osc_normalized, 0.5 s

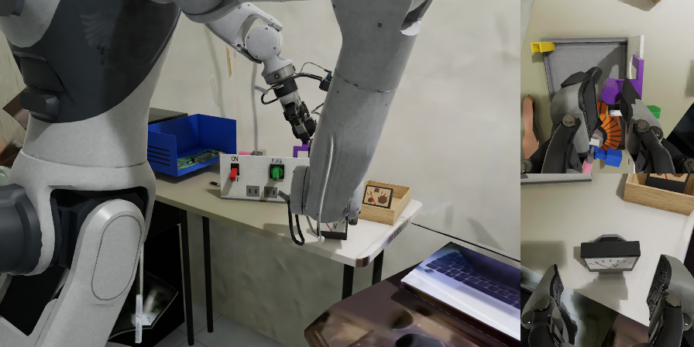R 249 -350 79, 80 38 -47, 43 -90 -1, 84. L 424 -176 170, 20 -37 -91, -89 -46 0, 16. Camera -517 -756 445, 75 58 -32, 61 -79 0

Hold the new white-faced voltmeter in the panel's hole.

[-0.026, -0.030, -0.076, 0.035, -0.084, 0.040, -0.41, 0.000, 0.000, 0.000, 0.000, 0.000, 0.000, 1.00]
